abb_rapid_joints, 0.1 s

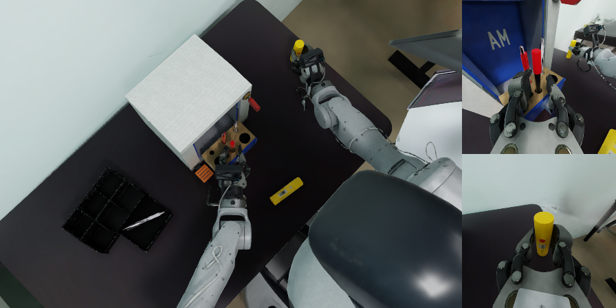R joints -83 -72 93 -73 -68 11 -14, 523 -448 76, 94 -34 -9, -34 -94 0, 32. L joints 43 -56 -1 -97 39 25 20, 420 -49 167, 70 -71 -7, -71 -71 0, 26. Camera 253 126 1334, 14 -13 -98, -70 -71 0
T_ROB_R: MoveAbsJ [-83.3,-72.1,92.7,-72.7,-68.0,11.3,-13.9], vmax, fine, tool0;
T_ROB_R: g_MoveTo 31.5;
T_ROB_L: MoveAbsJ [43.2,-56.4,-0.9,-96.9,38.7,25.0,20.2], vmax, fine, tool0;
T_ROB_L: g_MoveTo 26.0;

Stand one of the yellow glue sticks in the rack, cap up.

T_ROB_R: MoveAbsJ [-86.0,-71.6,93.3,-79.2,-68.0,12.8,-10.6], vmax, fine, tool0;
T_ROB_R: g_MoveTo 25.7;
T_ROB_L: MoveAbsJ [44.2,-51.2,-0.3,-102.7,39.4,26.4,20.7], vmax, fine, tool0;
T_ROB_L: g_MoveTo 26.9;
